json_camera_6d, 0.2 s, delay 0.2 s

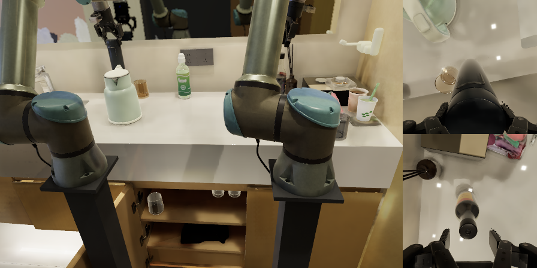R 368 -400 1254, -11 86 49, 5 50 -87, 58. L -438 -452 1416, 11 74 66, -95 -12 30, 69. Camera 592, -6 -86 -50
{"right": {"position": [0.368, -0.400, 1.254], "rotation": [0.992, 0.075, 0.098, 0.048, 0.497, -0.866], "gripper": 0.058}, "left": {"position": [-0.438, -0.452, 1.416], "rotation": [-0.298, 0.659, -0.691, -0.948, -0.118, 0.297], "gripper": 0.069}}

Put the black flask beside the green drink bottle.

{"right": {"position": [0.368, -0.400, 1.254], "rotation": [0.992, 0.075, 0.097, 0.047, 0.498, -0.866], "gripper": 0.058}, "left": {"position": [-0.324, -0.460, 1.387], "rotation": [-0.493, 0.625, -0.605, -0.856, -0.223, 0.467], "gripper": 0.029}}
